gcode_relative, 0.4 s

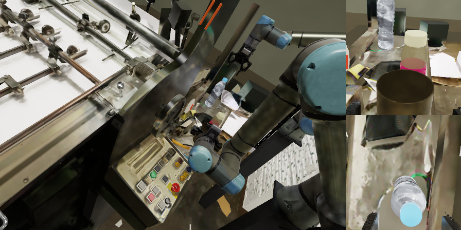R 525 -236 147, 1 0 -100, 100 9 1, 65. L 420 214 -26, 8 -94 -34, -100 -8 0, 87. Camera 441 919 479, 19 -78 -60, -78 -49 39

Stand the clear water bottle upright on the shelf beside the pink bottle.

T1 G91 G1 X2.3 Y-4.9 Z-5.9 A0.1 B0.1 C0.0 S64.8
T2 G91 G1 X0.0 Y0.0 Z0.0 A0.0 B0.0 C0.0 S87.6
